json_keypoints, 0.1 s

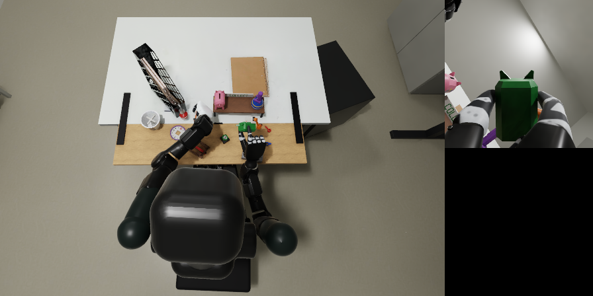R 429 -125 243, 86 30 41, -20 -54 82, 46, tips 9 38 211, 15 96 203, -3 55 138, -25 64 135, -47 75 136. L 545 78 62, 8 16 -98, 97 -23 4, 37, tips 7 46 188, 16 136 185, 25 88 133, 47 96 126, 69 107 120. Camera 31 -35 1120, 32 0 -95, 4 -100 1
{"right": {"points": [325.1, -160.3, 194.1, 435.4, -107.1, 216.0, 422.2, -142.3, 269.7], "thumb": [9.3, 37.7, 210.9], "index": [14.7, 96.3, 203.4], "middle": [-2.5, 54.6, 137.7], "ring": [-25.3, 63.6, 135.3], "little": [-47.3, 75.0, 135.5]}, "left": {"points": [535.8, 59.8, 179.9, 573.3, 71.9, 63.1, 517.6, 84.9, 60.5], "thumb": [6.7, 45.8, 188.3], "index": [16.1, 135.6, 185.5], "middle": [25.2, 88.3, 133.3], "ring": [47.0, 95.6, 126.1], "little": [68.8, 106.5, 120.3]}}

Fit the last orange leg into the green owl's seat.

{"right": {"points": [325.1, -160.2, 194.0, 430.8, -119.3, 234.5, 426.8, -130.0, 250.9], "thumb": [9.3, 37.5, 210.9]}, "left": {"points": [551.6, 46.6, 168.3, 584.8, 71.3, 52.5, 531.9, 81.5, 52.1]}}
